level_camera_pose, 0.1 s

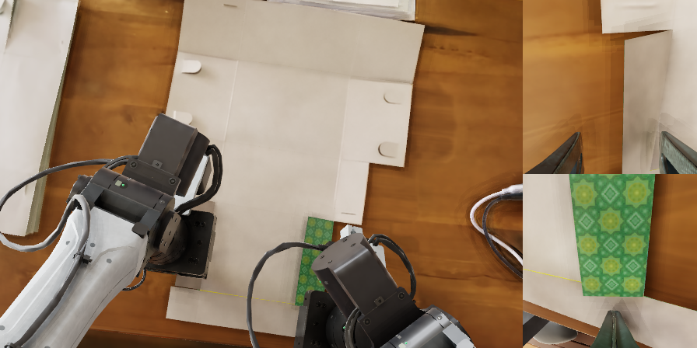R 54 933 7, -42 91 6, 89 42 -15, 0. L -91 926 90, 14 99 -5, 98 -14 -15, 48. Camera 951, 0 98 19, 100 0 0
R514733252458591506589542485000 L477731272514599495598486485048

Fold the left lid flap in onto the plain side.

R515735250460591505590541484000 L477731273514599497598486485050
